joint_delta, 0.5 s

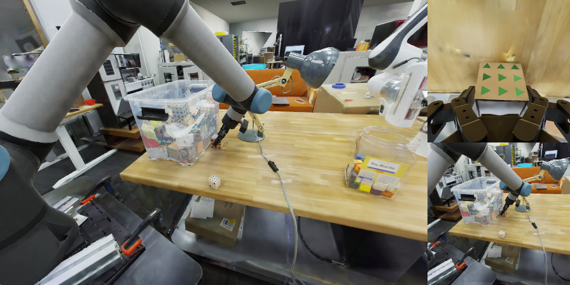R joints -201 -42 84 -109 -66 45, 660 -7 33, -17 51 -85, -95 -32 0, 68. Camera 69 -416 420, 71 52 -48, 56 -82 -6

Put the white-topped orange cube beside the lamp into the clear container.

R499496493510497498438
